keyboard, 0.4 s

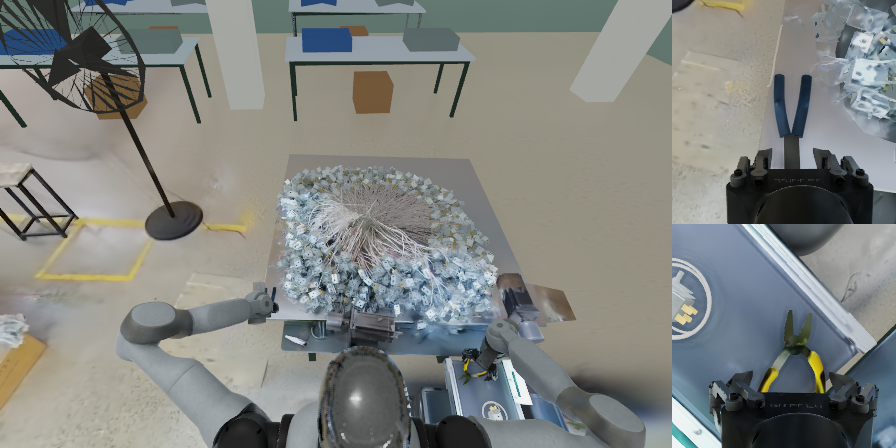R 557 1276 443, 0 100 -1, -67 0 74, 90. L -259 1217 662, -5 89 45, 99 0 12, 51. Camera 1280, 1 72 69, 100 -2 0

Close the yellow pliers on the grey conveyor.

R> d1 r4 w1 L> f4 x1
